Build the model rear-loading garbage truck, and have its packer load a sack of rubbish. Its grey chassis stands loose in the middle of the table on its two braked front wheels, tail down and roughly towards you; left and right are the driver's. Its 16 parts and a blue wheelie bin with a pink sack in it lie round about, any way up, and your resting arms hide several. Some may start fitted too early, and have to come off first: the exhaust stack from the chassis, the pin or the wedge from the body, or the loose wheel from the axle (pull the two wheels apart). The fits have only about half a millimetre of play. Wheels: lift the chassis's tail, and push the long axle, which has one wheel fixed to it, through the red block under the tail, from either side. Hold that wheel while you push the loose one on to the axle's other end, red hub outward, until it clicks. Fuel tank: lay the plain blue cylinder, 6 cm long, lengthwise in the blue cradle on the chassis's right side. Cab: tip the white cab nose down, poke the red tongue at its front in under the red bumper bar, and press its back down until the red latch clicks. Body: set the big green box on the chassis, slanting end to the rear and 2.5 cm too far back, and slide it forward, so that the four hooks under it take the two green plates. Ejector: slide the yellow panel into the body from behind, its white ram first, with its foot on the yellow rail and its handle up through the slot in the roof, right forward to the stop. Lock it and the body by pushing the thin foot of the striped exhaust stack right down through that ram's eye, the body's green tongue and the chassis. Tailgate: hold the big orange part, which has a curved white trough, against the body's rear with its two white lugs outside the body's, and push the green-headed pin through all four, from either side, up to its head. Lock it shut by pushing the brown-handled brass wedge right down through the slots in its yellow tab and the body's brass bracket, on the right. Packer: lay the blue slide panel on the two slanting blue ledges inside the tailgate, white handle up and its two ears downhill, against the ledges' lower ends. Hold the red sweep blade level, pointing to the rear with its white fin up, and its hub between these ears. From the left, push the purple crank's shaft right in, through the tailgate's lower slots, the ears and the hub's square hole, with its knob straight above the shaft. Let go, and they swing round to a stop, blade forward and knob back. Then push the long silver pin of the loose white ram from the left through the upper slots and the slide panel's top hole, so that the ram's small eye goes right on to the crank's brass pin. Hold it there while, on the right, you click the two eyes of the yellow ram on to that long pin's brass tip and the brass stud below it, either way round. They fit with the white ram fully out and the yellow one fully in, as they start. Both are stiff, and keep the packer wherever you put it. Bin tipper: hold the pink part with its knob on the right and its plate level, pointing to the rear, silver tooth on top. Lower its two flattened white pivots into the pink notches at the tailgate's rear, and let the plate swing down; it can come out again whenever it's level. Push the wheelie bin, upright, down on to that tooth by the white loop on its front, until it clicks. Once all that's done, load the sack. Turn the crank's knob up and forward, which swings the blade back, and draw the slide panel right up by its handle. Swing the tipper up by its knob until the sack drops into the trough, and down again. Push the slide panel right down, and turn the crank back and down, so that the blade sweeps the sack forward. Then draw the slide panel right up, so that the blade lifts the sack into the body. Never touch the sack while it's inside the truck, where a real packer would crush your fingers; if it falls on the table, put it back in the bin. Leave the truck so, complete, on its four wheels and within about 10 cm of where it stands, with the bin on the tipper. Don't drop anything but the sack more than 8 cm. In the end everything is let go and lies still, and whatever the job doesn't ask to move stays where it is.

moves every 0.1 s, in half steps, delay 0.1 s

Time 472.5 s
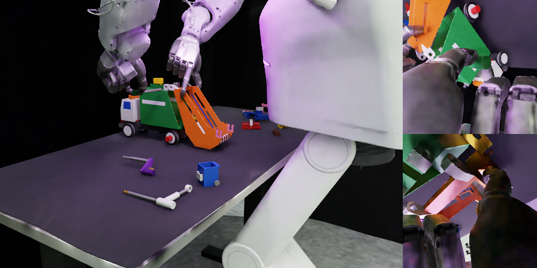C516 R486547533494600505550499587082e554446552 L453544504535586536413516546013e482454412

hold
R500500500
R503498497
hold
Re506506515
Re506506515
hold
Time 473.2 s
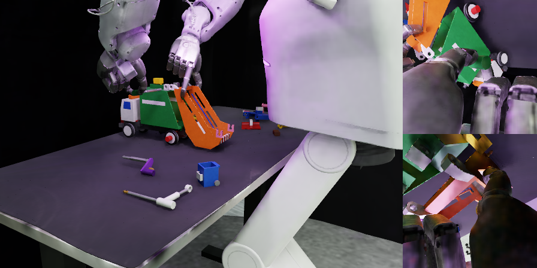C516 R486546533494600505550499587082e554446553 L453544504535586536413516546013e482454412

hold
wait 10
R499500503499498498490
R501500502
hold
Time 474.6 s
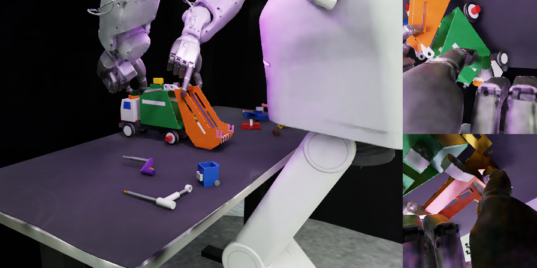C516 R486546533494600505550499587082e554447553 L453544504535586536413516546013e482454412

hold
hold
hold
hold
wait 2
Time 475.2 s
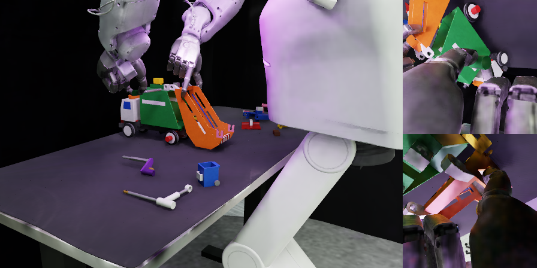C516 R487547533494600505550499587082e554446552 L453544504535586536413516546013e482454412

R496500502
R495500502
R496500502501500502490
hold
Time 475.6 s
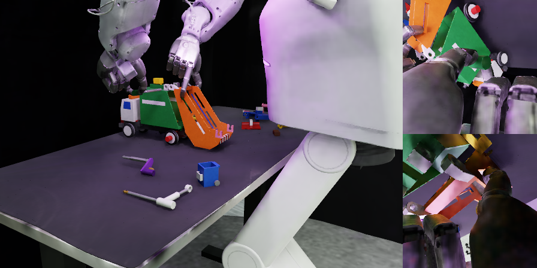C516 R486546533493600505550499587082e554446552 L453544504535586536413516546013e482454412

hold
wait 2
R502500499
R505498498
R504498498
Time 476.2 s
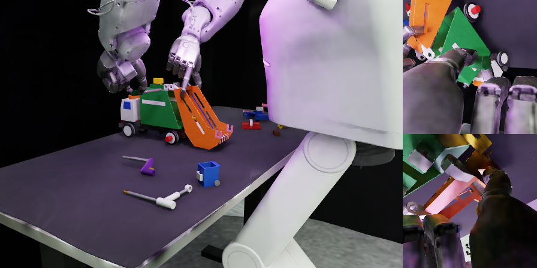C516 R486546533493600505550499587082e554446552 L453544504535586536413516546013e482454412

Re508510518
Re508510518
hold
hold
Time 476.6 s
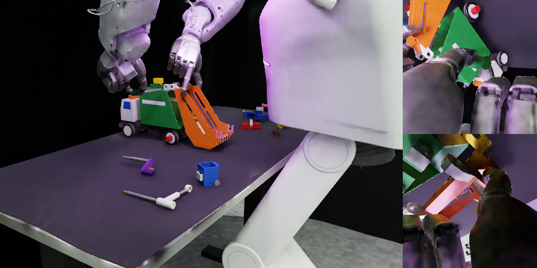C516 R486546533493600505549499587082e555447554 L453544504535586536413516546013e482454412

hold
hold
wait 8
R500500500498498496490
R500500500499500498490
